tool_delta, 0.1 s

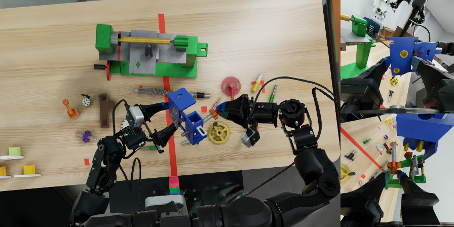R 136 1248 112, -94 34 7, -28 -86 43, 15. L 11 1199 102, 86 -2 51, 44 -47 -77, 51. Camera 1470, 0 100 8, 100 0 0

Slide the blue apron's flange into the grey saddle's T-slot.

R490519502493501505485 L502501501500501499460
